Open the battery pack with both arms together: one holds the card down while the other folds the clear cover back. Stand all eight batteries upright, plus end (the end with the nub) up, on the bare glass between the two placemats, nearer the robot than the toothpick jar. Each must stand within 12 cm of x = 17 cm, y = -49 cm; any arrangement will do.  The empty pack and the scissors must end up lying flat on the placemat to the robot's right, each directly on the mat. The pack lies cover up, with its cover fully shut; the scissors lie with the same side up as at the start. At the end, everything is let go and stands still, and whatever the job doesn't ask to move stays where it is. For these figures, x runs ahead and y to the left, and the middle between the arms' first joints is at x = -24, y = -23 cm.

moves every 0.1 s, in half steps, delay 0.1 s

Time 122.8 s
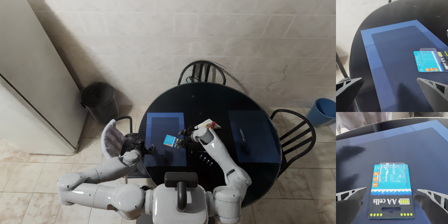C555 R520814410433570525535500594071e599768325 L468801396528562573593500464075e395723304

R486508509500500500507 L487488495
R483508508500500498500 L483486498498500500500
R488506509 L487490497
R490504508502498498500 L491490498
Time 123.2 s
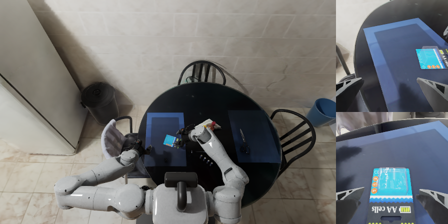C555 R516815411433570524534500594077e597768327 L465800395528564572593500464075e394722300

R493504506 L493492497
R493504506 L492492500500502500500
R493506506 L492492500
R493506506 L490492500500500502500
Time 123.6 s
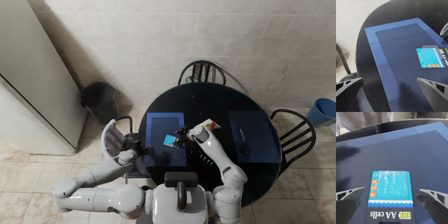C555 R514815412433571524533500594078e595768328 L463799394529564571593499464075e394722297

R495504505 L494494499
L500494502
L502496502
R504502501 L500496502
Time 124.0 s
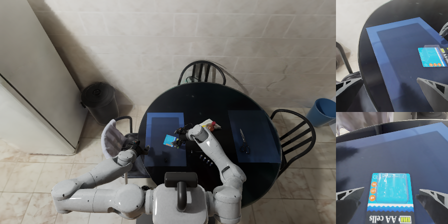C555 R513816413433571524533500594078e594768329 L462798394528564571593500464075e393722296

R504502501 L500496502
L502496502
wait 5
R483516506498498500500
R466528511
R463540510
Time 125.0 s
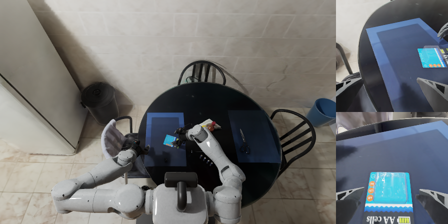C555 R512818413433571523533500595078e592769330 L462798394528564571593500464075e393721296

R473544508
R488534503
R494518499
R498508500500500500474
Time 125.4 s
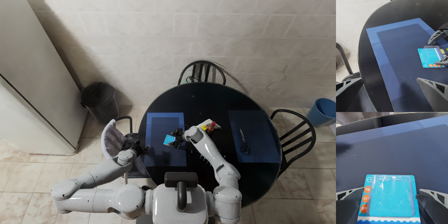C555 R508825415433571523532500595078e587770331 L462798394528564571593500464075e393721296

R498504498500500500474
R498502498500500500486
R498502498500498500494
R498502498500498500494
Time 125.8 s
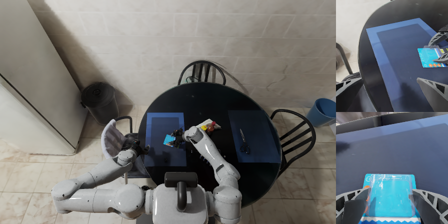C555 R507826415433571523532500595058e587770331 L462798394528564571593500464075e393721296

R500502498500500500494
R503478497500500500504
R510456498
R513440503
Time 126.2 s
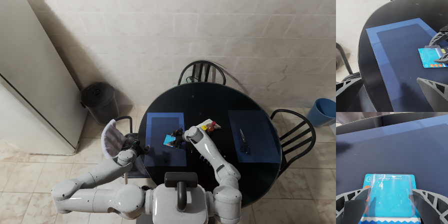C555 R508824414433571522532500595058e588770331 L462798394528564571593500464075e393721296

R513434505
R511432506
R511434506
R508458507
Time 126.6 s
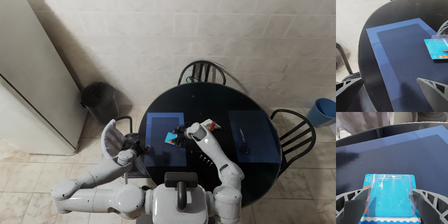C555 R510813414433571522532500595058e592767332 L462798394528564571593500464075e393721296

R501480506
R498494500
R498494500
R500494502
R500494502
R500496502
R500496502
hold
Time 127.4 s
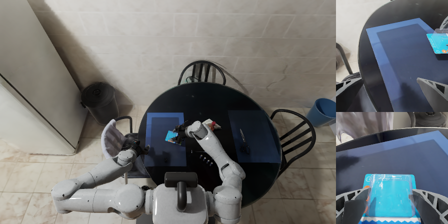C555 R511809415433571523532500595058e594766331 L462798394528564571593500464075e393721296

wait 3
R523498485500504500500
R547496469500510500500
R561502460498514498500
R561502458498512498500
R561502458500512500500
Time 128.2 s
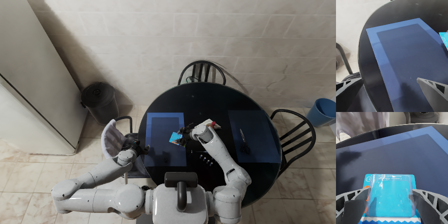C555 R520807409435571528538500592058e601768324 L462798394528564571593500464075e393721296

R561502458500512500500
R558504457498512500500
R559502459498512498500
R561504460498512498500
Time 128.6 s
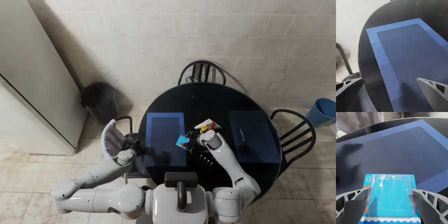C555 R532806402437570533546499589058e610768312 L462798394528564571593500464075e393721296

R563502462498512500500
R566504465498514500500
R567504467500514498500
R567506471500514498500
